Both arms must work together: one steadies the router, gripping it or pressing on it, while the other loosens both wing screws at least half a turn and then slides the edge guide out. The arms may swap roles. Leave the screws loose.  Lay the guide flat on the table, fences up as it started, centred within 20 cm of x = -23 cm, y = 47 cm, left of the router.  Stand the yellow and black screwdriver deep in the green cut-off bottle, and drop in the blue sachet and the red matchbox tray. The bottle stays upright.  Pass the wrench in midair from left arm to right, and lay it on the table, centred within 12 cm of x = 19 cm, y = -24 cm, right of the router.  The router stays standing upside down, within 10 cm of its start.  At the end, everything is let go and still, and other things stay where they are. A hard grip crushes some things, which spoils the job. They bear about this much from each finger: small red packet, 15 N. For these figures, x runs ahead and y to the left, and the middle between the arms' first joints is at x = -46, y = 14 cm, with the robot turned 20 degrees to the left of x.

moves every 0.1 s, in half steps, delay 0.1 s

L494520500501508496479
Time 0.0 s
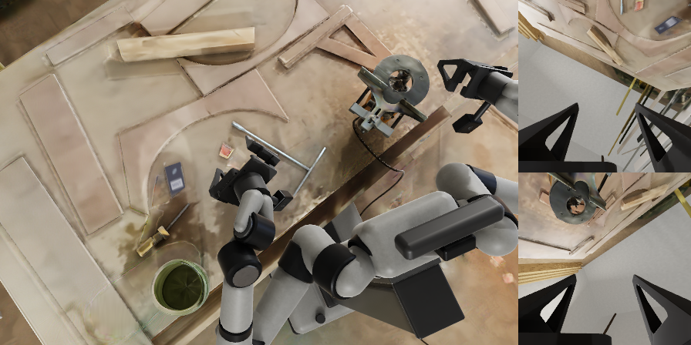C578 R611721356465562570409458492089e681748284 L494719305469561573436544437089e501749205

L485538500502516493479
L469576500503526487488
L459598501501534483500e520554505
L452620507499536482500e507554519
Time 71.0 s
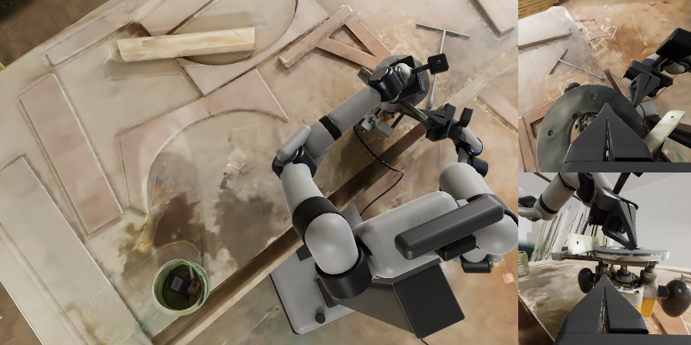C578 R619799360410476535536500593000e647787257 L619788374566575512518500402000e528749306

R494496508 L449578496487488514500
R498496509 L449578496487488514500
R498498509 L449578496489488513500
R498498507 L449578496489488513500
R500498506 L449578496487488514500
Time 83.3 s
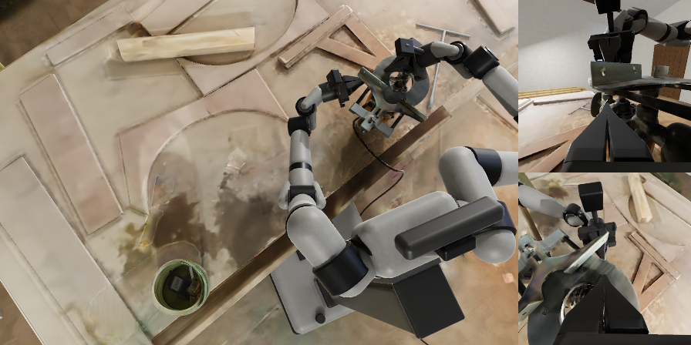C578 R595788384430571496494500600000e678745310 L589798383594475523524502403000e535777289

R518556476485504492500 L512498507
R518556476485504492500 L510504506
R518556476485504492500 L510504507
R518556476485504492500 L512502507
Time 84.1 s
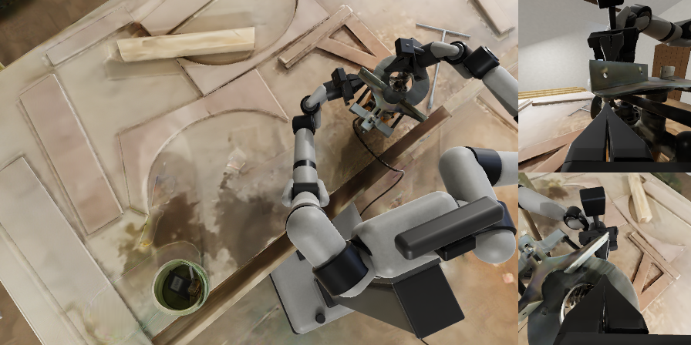C578 R595788384430571496494500600000e678745310 L591798385594474524525501403000e537777291

R518556476485504492500 L511500503
R518556476485504492500 L513500503
R518556476485504492500 L513500503
R518556476485504492500 L515500502
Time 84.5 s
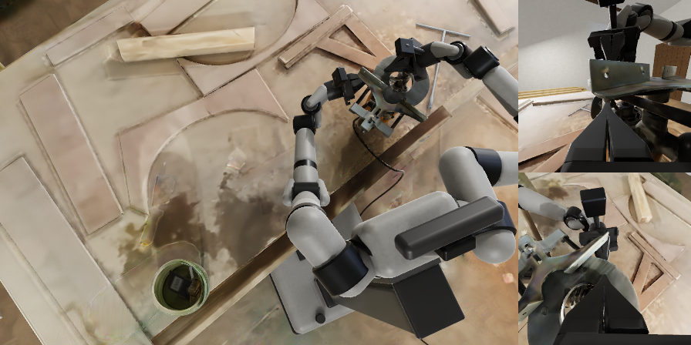C578 R595788384430571496494500600000e678745310 L592798385594474524525501403000e538776291

R518556476485504492500 L513500503
R518556476485504492500 L513500503
R518556476485504492500 L513502503
R518556476485504492500 L510502499
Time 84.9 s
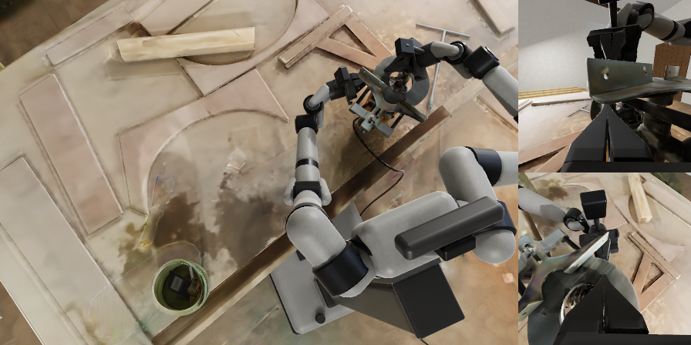C578 R595788384430571496494500600000e678745310 L594798385594474524525501403000e538776292

R518556476485504492500 L505504496
R518556476485504492500 L501504496
R518556476485504492500 L501506496
R518556476485504492500 L496506501
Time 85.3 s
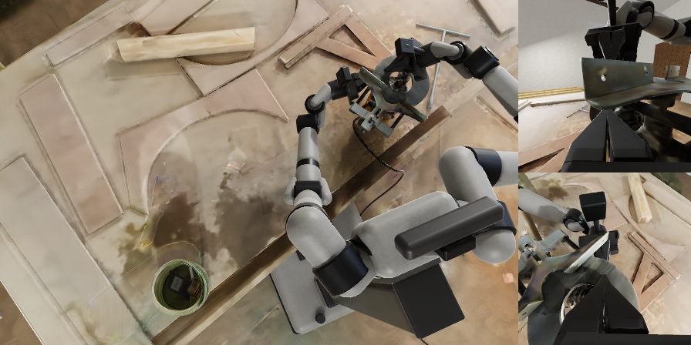C578 R595788384430571496494500600000e678745310 L595798385594475524525502403000e539776292

R518556476485504492500 L491504507
R518556476485504492500 L474502503
R518556476485504492500 L462500498
R518556476485504492500 L450504493
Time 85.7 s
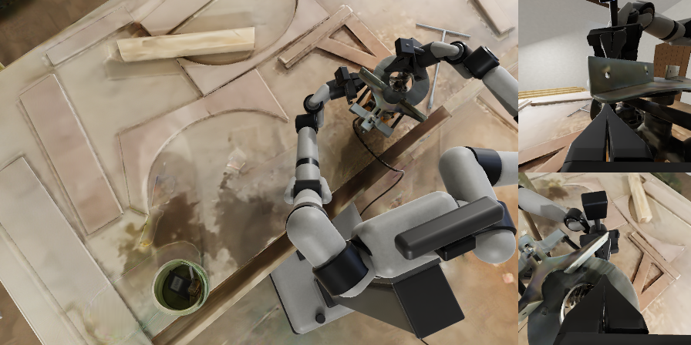C578 R595788384430571496494500600000e678745310 L592798385594474524525501403000e538776292

R518556476485504492500 L446504494
R518556476485504492500 L464502498
R518556476485504492500 L482502501
R518556476485504492500 L494500502
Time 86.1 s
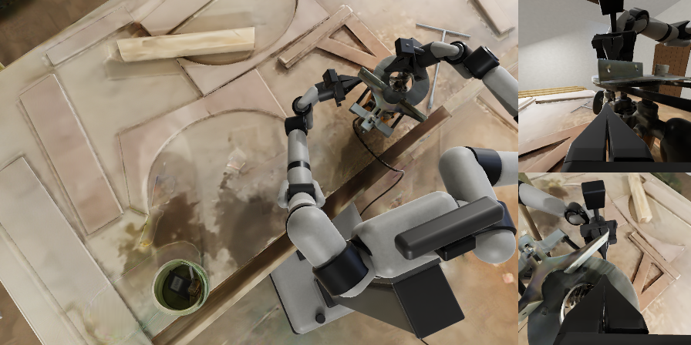C578 R595788384430571496494500600000e678745310 L585799384594475524525501403000e534777290

R518556476485504492500 L496498501
R518556476485504492500 L497498503
R518556476485504492500 L497498503
R518556476485504492500
R518556476485504492500
R521556478485504492500 L476498494
R521556480485504492500 L455498488501498502500
R524556481485504492500 L443494474514502515540
R524556483485504492500 L449492466526506526540
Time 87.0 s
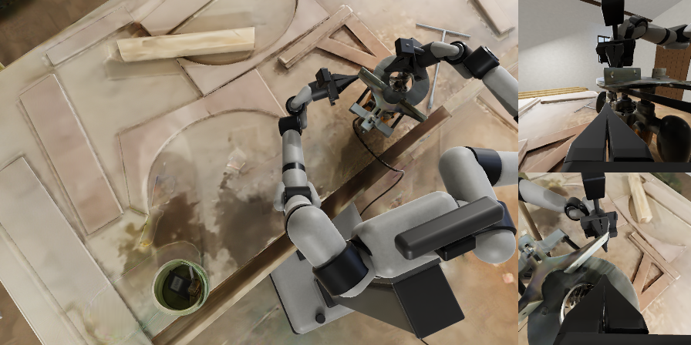C578 R595788384430571496494500600000e678745310 L577798383594477525526504404007e530777287

R524556483485506492500 L456476460544514538540
R524556483485506492500 L462464459555518549526
R524556483485506492500 L470464459559524554513
R524556483485506492500 L476468459557526555505e436456508
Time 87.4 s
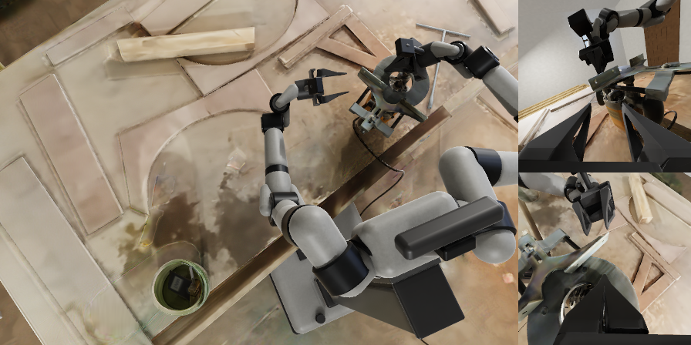C578 R595788384430571495493500600000e678745310 L570792376599495512513537408050e522775285

R524556483485506490500 L489476460554530553500e440446515
R524556483485506490500 L490476463555532555500
R524556483485506490500 L497476468554534553500
R524556483485506492500 L511480466552540552500
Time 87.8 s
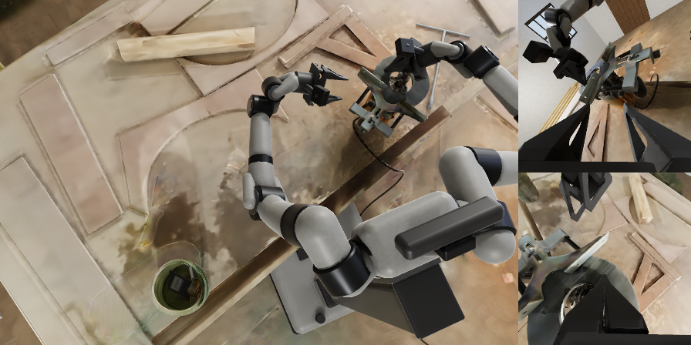C578 R595788384430571495493500600000e678745311 L567785368594534495471570434053e511765288

R524556483485506492500 L522486467551542550500e475442528
R524556483485506492500 L525486470551542550500e475436528
R524556483485506492500 L527482476553542548500
R524556483485506492500 L531482479552544546500
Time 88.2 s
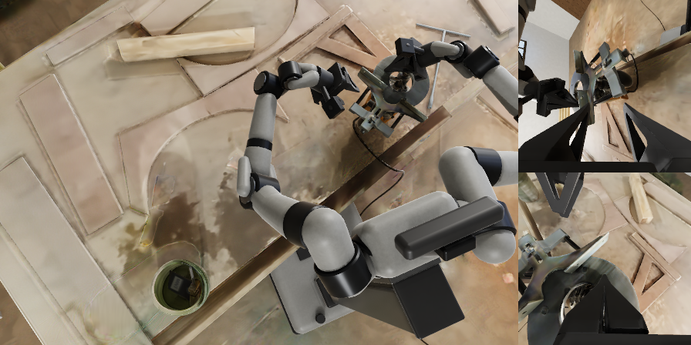C578 R595788384429571495493501600000e678745311 L571782362574567489433570473053e508756293

R524556483485506490500 L541494476550546546500
R524556483487506489500e503496497 L547498474550548546500e510458528
R524556483487506491500 L548496478552548544500e511454530
R524556483487506491500 L549492482552550544500
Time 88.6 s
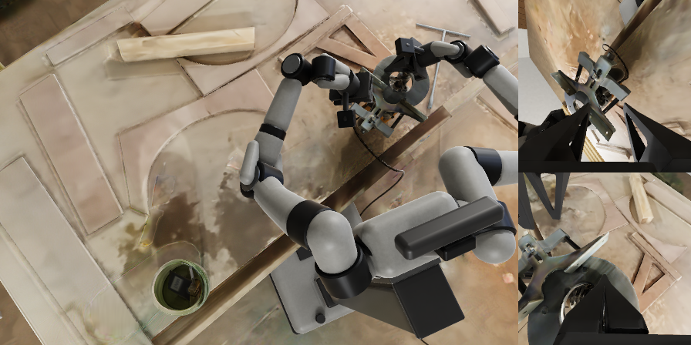C578 R595788384430571495493501600000e678744311 L579781358545589497413545519053e510749298

R524556483485508492500 L548496485547546541500
R524556483485508492500 L545504483543544542500
R524556483485508492500 L532506487532536535500e519460524
R524556483487506489500 L524506489525528528500e514456521
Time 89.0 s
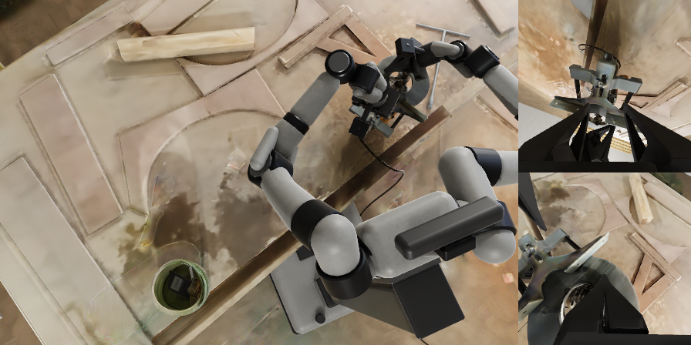C578 R595788384429571495493501600000e679744311 L587782355521597513416511553053e514744303

R524556483487506489500 L513520496515518517500
R524556483487506489500 L510542499509510510500
R524556483487506491500 L509552493501506504500
R524556483487506491500 L506548492e505516495
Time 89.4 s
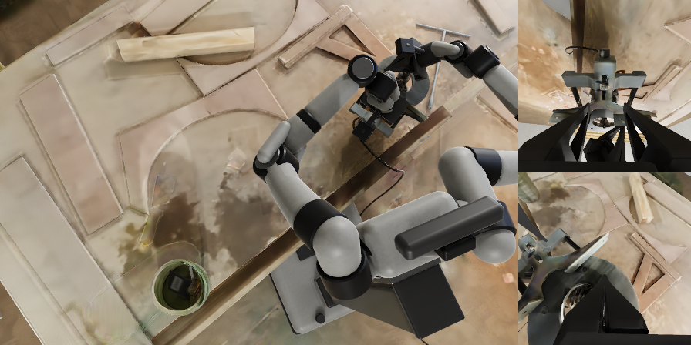C578 R595788384429571495493501600000e679744311 L589785355515597520420500560053e517742304

R524556483487506489500 L501528498500502500460e498500499
R524556483485508490500 L501512496500502500460
R524556483485508490500 L496504501501500502460
R524556483487506489500 L498506499498500501474
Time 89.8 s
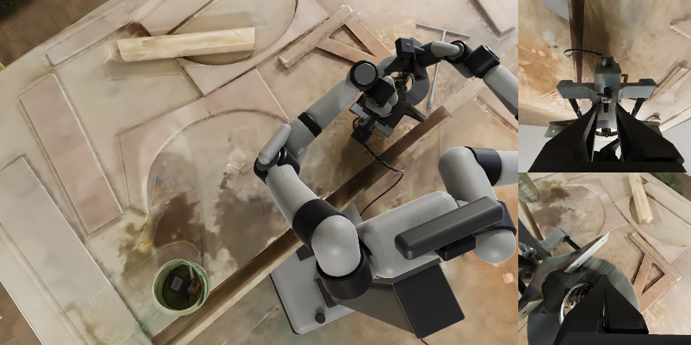C578 R595788384429571495493501600000e679744311 L589790355514597520420499561027e517744304

R524556483487506489500 L499504498500500500473
R524556483487506489500 L501502498500502500473
R524556483487506489500 L499504498
R524556483487506489500 L499504498
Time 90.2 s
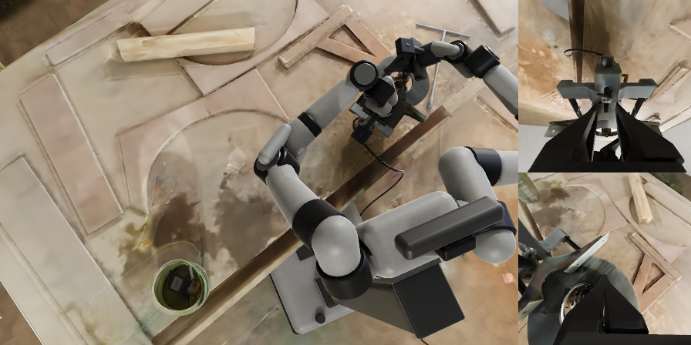C578 R595788384429571495493501600000e679744311 L589790355514597520420499561027e516744303

R524556483487506489500
R524556483487506489500
R524556483487506489500
R524556483487506489500
R524556483487506489500
R524556483487506489500
R524556483487506489500 L489502482
R524556483487506489500 L476502467
R524556483487506489500 L461504451
R524556483487506489500 L458502445e438474465
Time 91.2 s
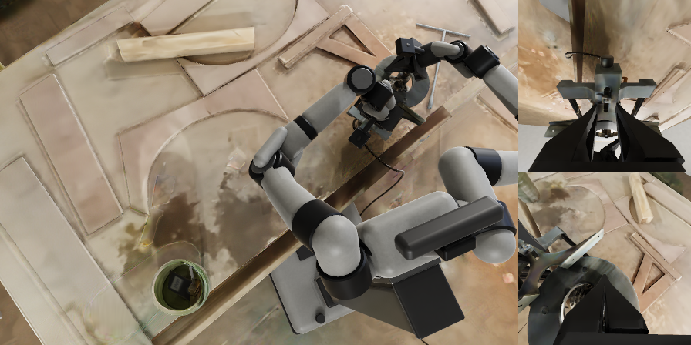C578 R595788384429571495493501600000e679744311 L586790350515597520421499561027e512743300

R524556483487506489500 L455500444e437468461
R524556483487506489500 L456494448
R524556483487506491500 L459492449
R524556483487506489500 L463492448
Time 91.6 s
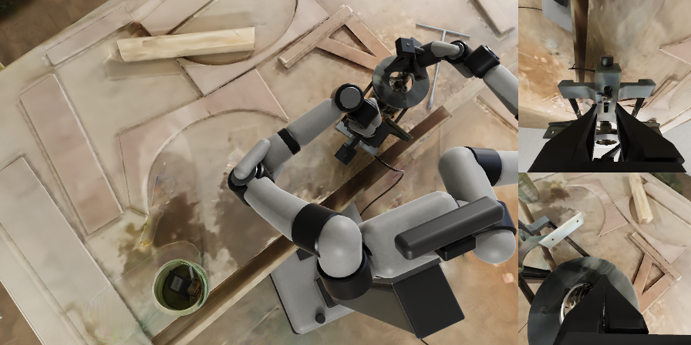C578 R595788384429571495493501600000e679744311 L577791339513597519421499561027e501740292

R524556483487506489500 L469494457
R524556483487506489500 L478494465
R524556483487506489500 L491494484e486486485
R524556483487506489500 L500494494e493486498
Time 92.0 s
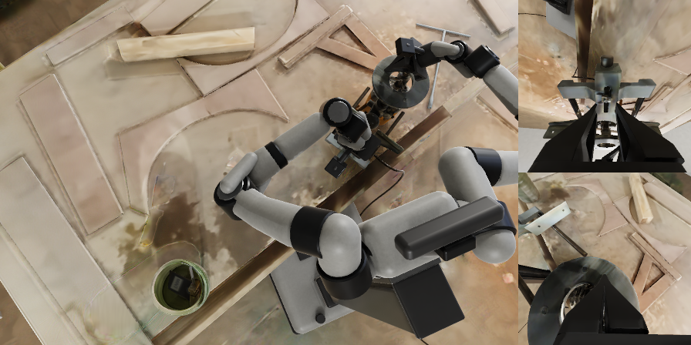C578 R595788384429571495493501600000e679744311 L572791332513597518420500561027e495739286

R524556483487506491500 L505492503
R524556483487506489500 L503492503
R524556483487506489500 L505492503
R524556483487506489500 L504492501
R524556483487506489500 L504492501
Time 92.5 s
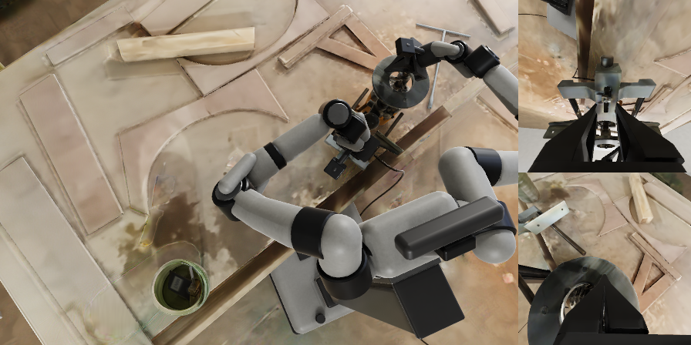C578 R595788384429571495493501600000e679744311 L572790332513597519420499561027e495738286

R524556483487506491500 L504494501
R524556483487506489500
R524556483487506489500
R524556483487506489500
R512520497496506493500 L478500494500494500490
R496486509506504498500 L454502486500490500490
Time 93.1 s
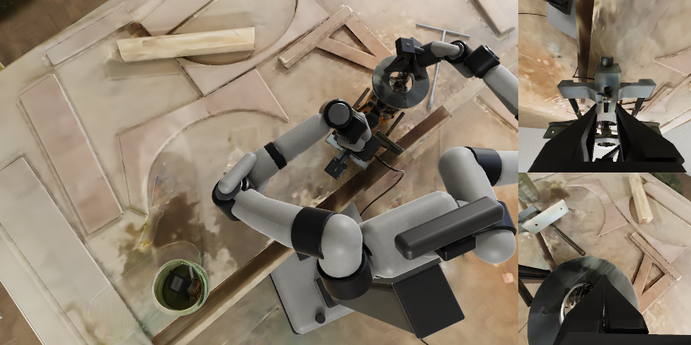C578 R595788384429571495493501600000e679744311 L572790332514597519420499561027e494738284

R498468509506504498500 L408520474498480501490
R498454509 L376538466496474501490
R518458505502500499540 L355562457493472504490
R535472500498500501540 L356578453493474504490
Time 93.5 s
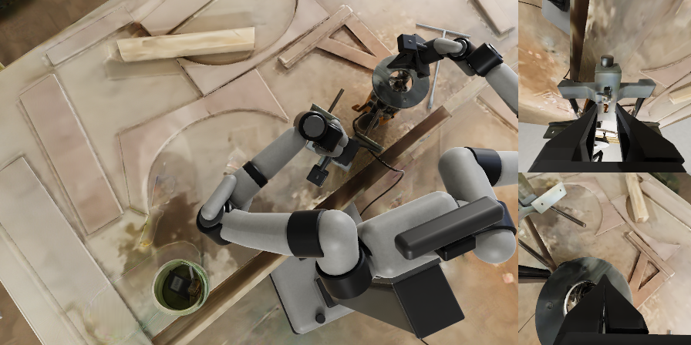C578 R597782384431572496494499600008e679745309 L551793328511597522412499547027e486740267

R558470507501502502540 L369594454492474502490
R571478503498504501540 L378604451490474501490
R559482504498504501540 L393618451489476499490
R541488505500502500536 L402626455491476498490
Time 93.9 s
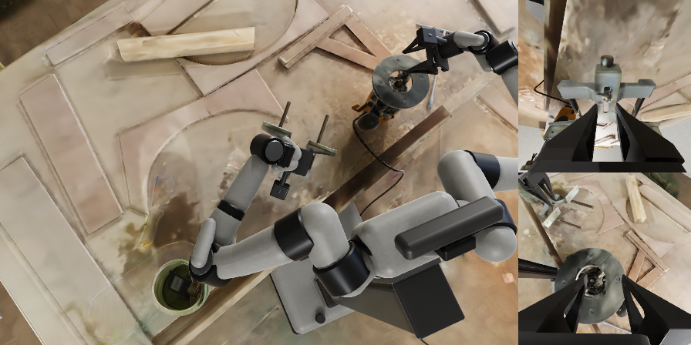C578 R607775385430572497494499600072e680747306 L524810323505597523405498530027e484751247

R521498502500502500519 L424634459491476498490
R512498505502502499507 L443638460491478496490e524532458
R505500503 L465620472493482496490e504500484
R505502503 L466594482496488501490
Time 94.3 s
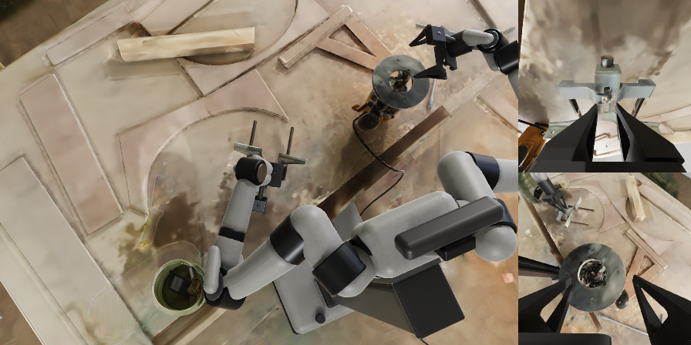C578 R609775385430572496494500600089e680748304 L512836317504598520401501515027e490761237

R505500505e504490499 L478562494499494504490
R505500505e504490499 L492544500
R501502504 L507526496e493488512
L506514492e489482511
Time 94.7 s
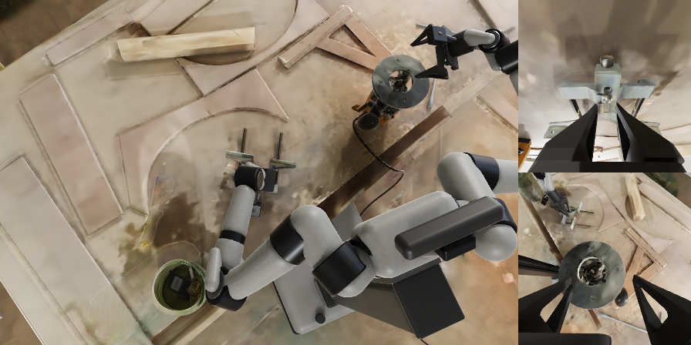C578 R611775385431572496494500600089e680747304 L510845317502598521401500512027e490761237

L496504493
L489506491
L492506492
L492506492
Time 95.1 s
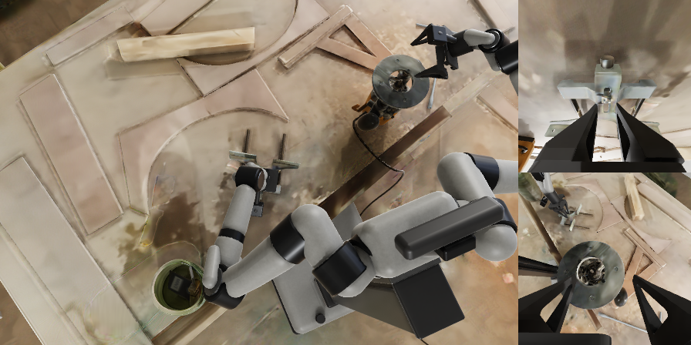C578 R610775385431572497495499600089e680747304 L510845317503598520401501513027e489760238

L493504491
L496502495
L499502496
hold
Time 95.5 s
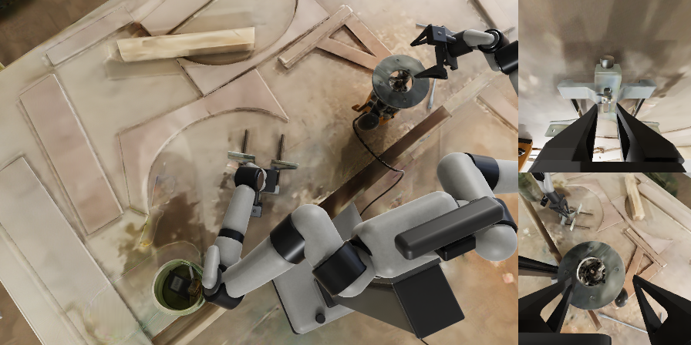C578 R610775385431572497495499600089e680747304 L509845317502598520401500512027e489759238

hold
L501502498498502501523
L501502498498502501523
L502500501499500498522
L503502497499500498505
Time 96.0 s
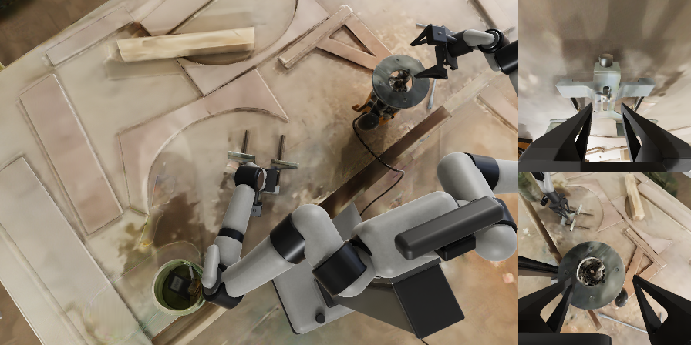C578 R610775385431572497495499600089e680747304 L509844317502598520401499513048e488759238

L503502497
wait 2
L500482500
L500462500
L496430507501500502540
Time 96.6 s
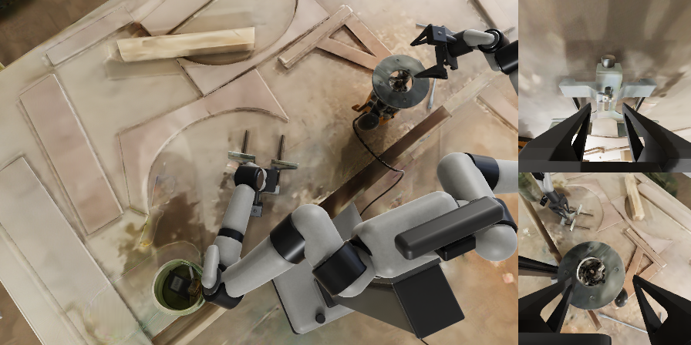C578 R610775385431572497495499600089e680747304 L510842317504598519401501512049e487757239

L494410516501500502540
L491406525501502504528e470442519
L487416527501500504509e472438525
L489438520
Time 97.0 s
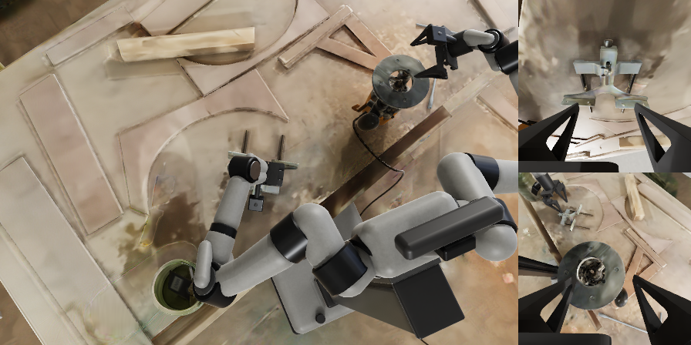C578 R610775385431572497495499600089e680747304 L510825320503598519401501512089e484751240

L494458514
L499480504
L499492498
hold
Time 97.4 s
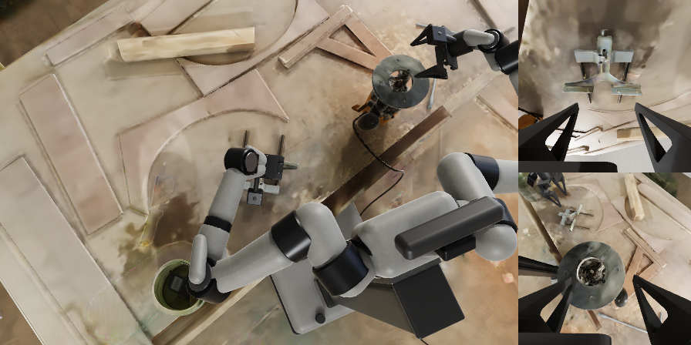C578 R610775385431572497495499600089e680747304 L509820322503598520401500511089e482746242

hold
hold
hold
hold
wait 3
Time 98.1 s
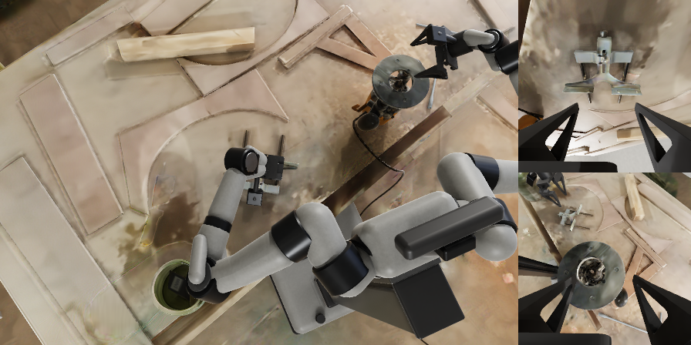C578 R610775385431572497495499600089e680747304 L509820322502598520401500512089e482746242

hold
hold
hold
hold
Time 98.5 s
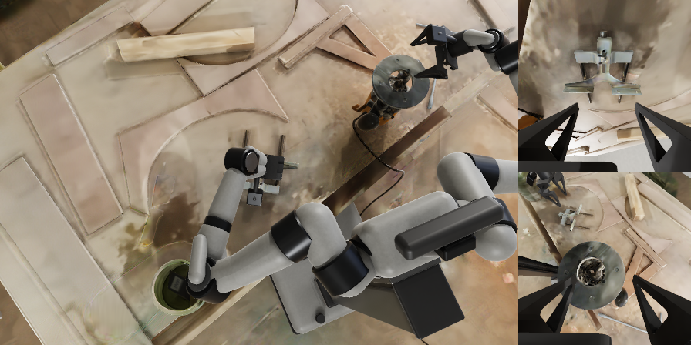C578 R610775385431572497495499600089e680747304 L509820322502598519401500512089e481746242

hold
hold
hold
hold
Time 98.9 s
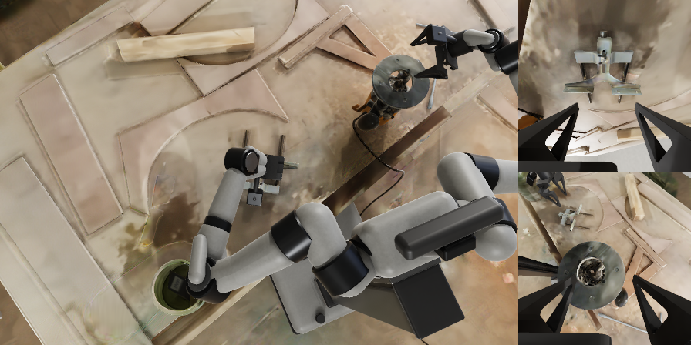C578 R610775385431572497495499600089e680747304 L509820322502598519401500512089e481746242

hold
hold
hold
hold
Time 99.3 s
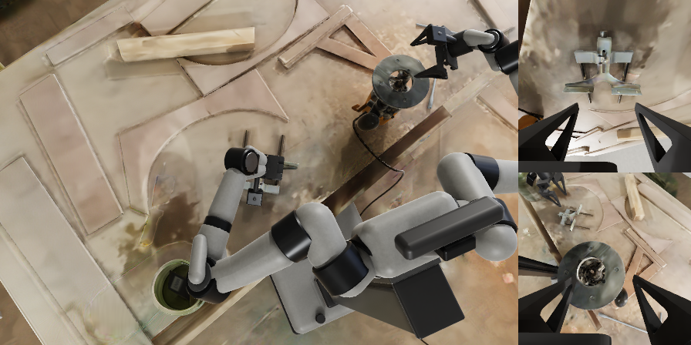C578 R610775385431572497495499600089e680747304 L509820322502598519401500512089e481746242

done
